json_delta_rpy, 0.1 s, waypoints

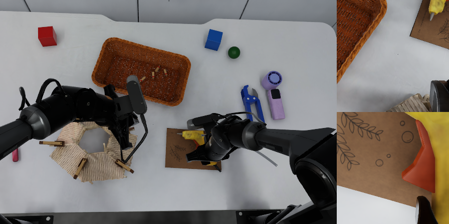R 199 -179 44, -1 0 -100, 26 -97 0, 29. L 264 39 179, 20 -45 -87, -95 -30 -6, 6. Camera 3 7 862, 38 -8 -92, -2 -100 7

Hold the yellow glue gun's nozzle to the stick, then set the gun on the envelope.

{"right": {"position": {"x": -0.2, "y": 0.4, "z": -0.3}, "rotation": {"roll": 0.0, "pitch": -0.1, "yaw": 0.3}, "grip": 0.00}, "left": {"position": {"x": 1.5, "y": -7.4, "z": -14.1}, "rotation": {"roll": 0.3, "pitch": 2.3, "yaw": -1.6}, "grip": 0.00}}
